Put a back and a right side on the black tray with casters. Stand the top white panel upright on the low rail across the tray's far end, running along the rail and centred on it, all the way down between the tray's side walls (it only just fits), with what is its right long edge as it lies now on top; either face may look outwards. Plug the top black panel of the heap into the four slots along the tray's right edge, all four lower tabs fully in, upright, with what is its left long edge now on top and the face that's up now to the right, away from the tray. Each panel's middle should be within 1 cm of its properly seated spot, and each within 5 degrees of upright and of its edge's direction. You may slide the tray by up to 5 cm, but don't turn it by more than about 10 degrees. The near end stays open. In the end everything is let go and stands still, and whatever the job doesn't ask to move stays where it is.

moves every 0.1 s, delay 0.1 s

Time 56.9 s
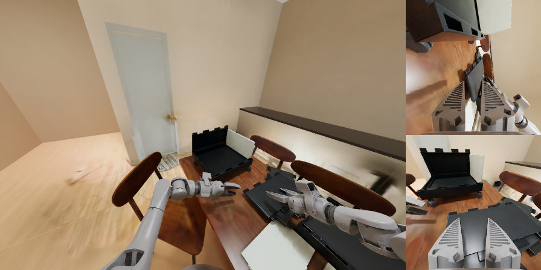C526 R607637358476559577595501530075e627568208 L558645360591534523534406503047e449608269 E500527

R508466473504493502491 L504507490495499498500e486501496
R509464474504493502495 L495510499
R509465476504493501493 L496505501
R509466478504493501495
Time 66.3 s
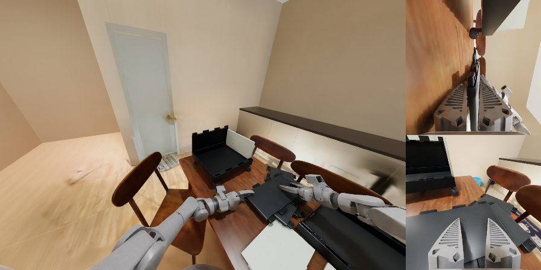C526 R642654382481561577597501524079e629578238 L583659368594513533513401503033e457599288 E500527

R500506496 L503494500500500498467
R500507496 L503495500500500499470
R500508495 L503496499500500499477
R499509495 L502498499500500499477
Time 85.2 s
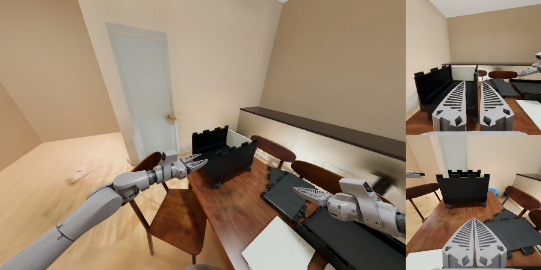C526 R613614343461551576589500546000e615577198 L507596373580510559559502420043e396584248 E500527

R498499500
R498499500
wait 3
R500500500500500500540
R500500500500500500540
R500500500500500500540
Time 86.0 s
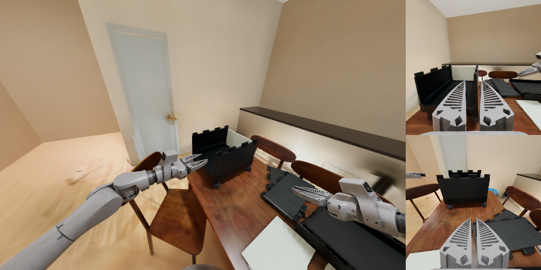C526 R613614343461551576589500546034e615577198 L507596373580510559559502420043e396584248 E500527

R500500500500500500525
R500500500500500500515
R500500500500500500506
hold
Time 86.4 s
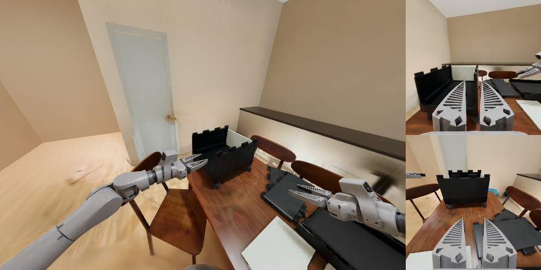C526 R613614343461551576589500546058e615577198 L507596373580510559559502420043e396584248 E500527

hold
hold
hold
hold
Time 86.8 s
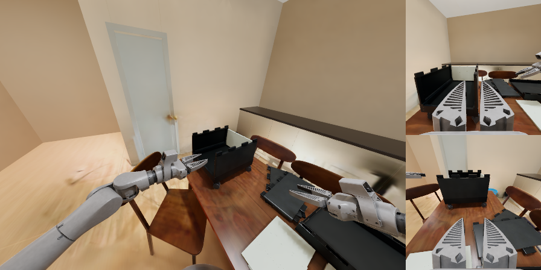C526 R613614343461551576589500546059e615577198 L507596373580510559559502420043e396584248 E500527

hold
hold
hold
hold
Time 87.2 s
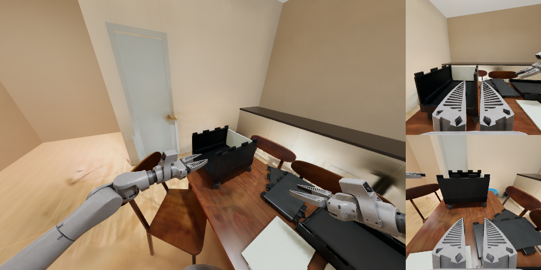C526 R613614343461551576589500546059e615577198 L507596373580510559559502420043e396584248 E500527

hold
hold
hold
hold
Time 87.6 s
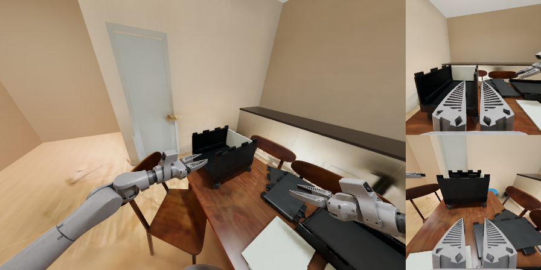C526 R613614343461551576589500546059e615577198 L507596373580510559559502420043e396584248 E500527

done
